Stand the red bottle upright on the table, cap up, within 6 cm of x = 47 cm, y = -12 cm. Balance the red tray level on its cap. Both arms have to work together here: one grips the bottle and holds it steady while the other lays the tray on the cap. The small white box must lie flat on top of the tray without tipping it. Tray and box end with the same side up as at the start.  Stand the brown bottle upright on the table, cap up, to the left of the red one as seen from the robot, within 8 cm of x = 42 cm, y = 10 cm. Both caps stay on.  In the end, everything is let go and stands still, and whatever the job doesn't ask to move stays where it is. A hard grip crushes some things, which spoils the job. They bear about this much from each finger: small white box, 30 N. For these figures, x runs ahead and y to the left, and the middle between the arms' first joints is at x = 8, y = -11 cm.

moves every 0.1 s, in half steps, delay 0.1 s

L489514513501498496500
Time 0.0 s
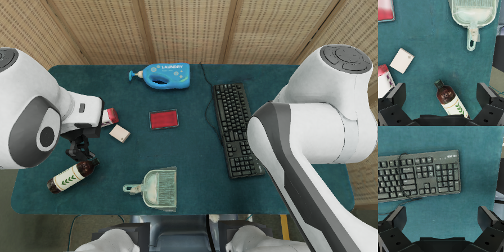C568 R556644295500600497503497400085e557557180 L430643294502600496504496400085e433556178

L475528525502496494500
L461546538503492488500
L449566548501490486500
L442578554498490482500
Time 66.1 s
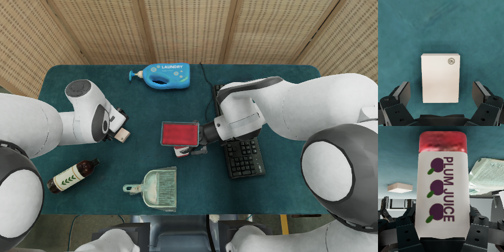C568 R491694306412543478525501403051e562564261 L422707325500600498447499415075e429558250

L503528510
L503522508
L503520508
L503520508
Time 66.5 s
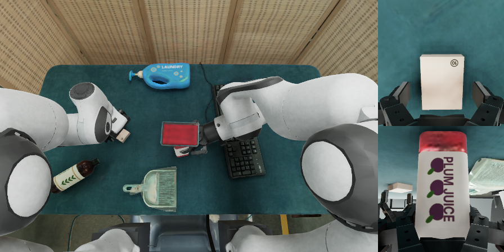C568 R491694306412543478525501403051e562564261 L422711325500600498447498415075e429560254

L503516508
L504512501
L504510495
L504506495
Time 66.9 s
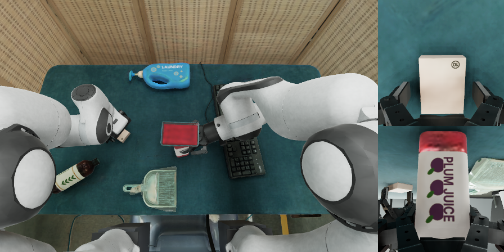C568 R491694306412543478525501403051e562564261 L422713325500600498447498415075e429561255

L504504495
L504502495
L504500495
L506500496
L506500496
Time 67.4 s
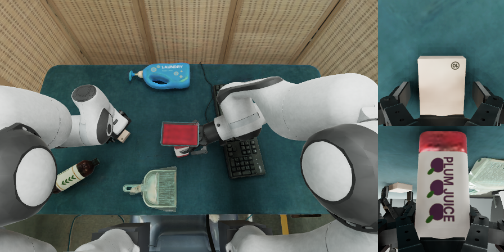C568 R491694306412543478525501403051e562564261 L422713325500600499447499415075e429562256

L504500495
L502500494
L501500496
hold
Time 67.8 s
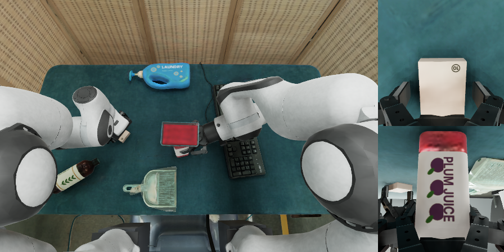C568 R491694306412543478525501403051e562564261 L423714325500600499446499416075e429562256

hold
hold
L498496499
hold
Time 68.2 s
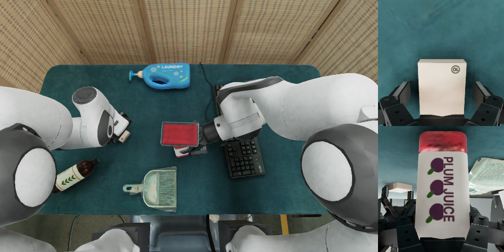C568 R491694305412543478525501403051e562564261 L423714325500600500447500415075e429562256

hold
hold
hold
hold
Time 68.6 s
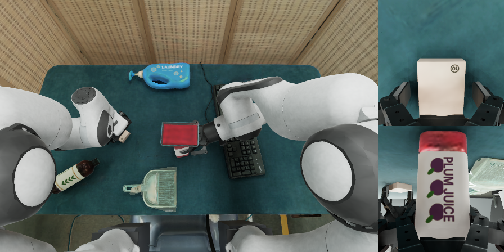C568 R491694305412543478525501403051e562564261 L423714325501600500447500415075e429561256

hold
hold
hold
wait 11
L500500500498502499475
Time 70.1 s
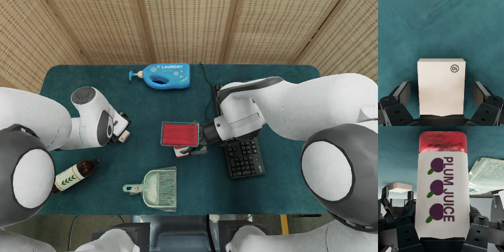C568 R491694305412543478525501403051e563564261 L423713325501600500447500415075e429561255

L500500500498502499475
L500500500500500500476
L499500502500500500490
hold
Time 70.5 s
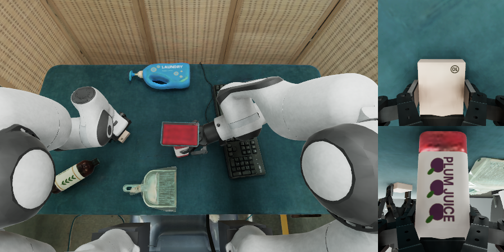C568 R491694305412543478525501403051e563564261 L423713325501600499446500416051e429561255

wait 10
L502480501
L504458500
L509412499500494500500
L513370499502488501500
L519342497502482501500
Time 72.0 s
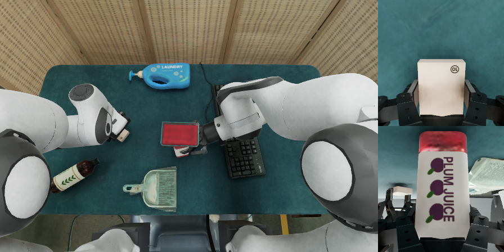C568 R491694305412543478525501403051e563564261 L423706325501600498447499415051e429558248

L522328494504478501500
L524328488503478503500
L525334486503478503500
L525340486500478504500
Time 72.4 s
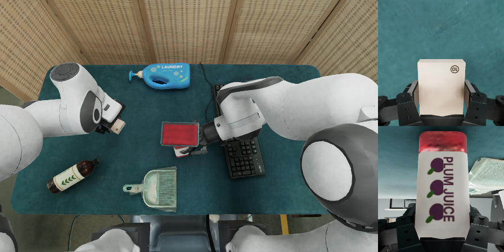C568 R491694305412543478525501403051e563564261 L426681324502600499456500410051e430551229

L523344490500478504500
L546360486500476504500
L569376482502476505500
L588418479502478505500
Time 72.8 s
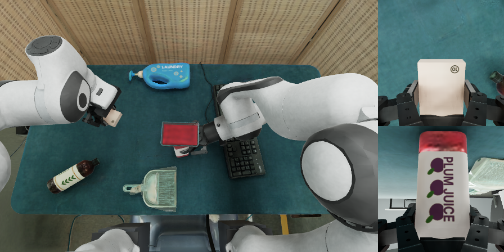C568 R491694305412543478525501403051e563564261 L431659322502600499465500406051e432549214

L598454476500482504500
L598480474501482503500
L572496481499486502500
L570502480500486500500
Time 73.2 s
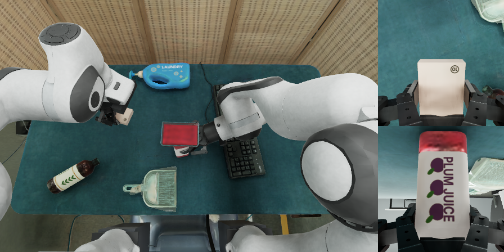C568 R491694305412543478525501403051e563564261 L446652319500600499471499404051e433549207

L573504477501484498500
L586504474501482498500
L570504476500486500500
L575504474502486501500
